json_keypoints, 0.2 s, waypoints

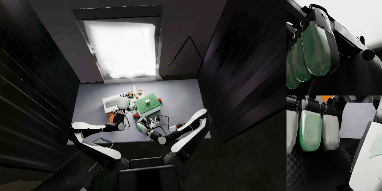R 298 -29 195, 46 -14 -88, -28 -96 1, 33, tips 47 100 70, 48 42 73, 23 73 8, 36 71 -7, 49 71 -22. L 446 66 217, 38 -79 -49, 83 6 55, 55, tips 25 -113 78, 26 -32 82, 18 -73 13, 35 -70 1, 50 -70 -13. Camera -133 8 1280, 51 -2 -86, -9 -100 -2
{"right": {"points": [242.9, -12.7, 300.2, 305.7, -4.1, 194.9, 291.0, -54.7, 195.2], "thumb": [47.3, 100.4, 70.0], "index": [48.0, 42.4, 73.2], "middle": [23.2, 72.7, 8.4], "ring": [36.4, 71.4, -7.2], "little": [49.1, 71.2, -21.6]}, "left": {"points": [400.7, 160.2, 276.0, 477.2, 68.1, 237.8, 415.0, 63.7, 196.8], "thumb": [25.2, -113.0, 77.7], "index": [26.3, -31.5, 81.7], "middle": [17.7, -73.1, 12.6], "ring": [34.7, -70.1, 1.3], "little": [50.5, -70.4, -13.2]}}

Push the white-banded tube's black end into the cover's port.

{"right": {"points": [242.9, -13.2, 316.5, 302.3, -19.3, 211.9, 296.8, -38.5, 211.8], "thumb": [47.3, 100.5, 70.0], "little": [49.0, 71.2, -21.7]}, "left": {"points": [400.8, 160.1, 276.1, 479.5, 68.1, 239.4, 412.6, 63.4, 195.4], "thumb": [25.3, -112.8, 77.7], "index": [26.4, -31.7, 81.6], "middle": [17.7, -73.1, 12.5]}}
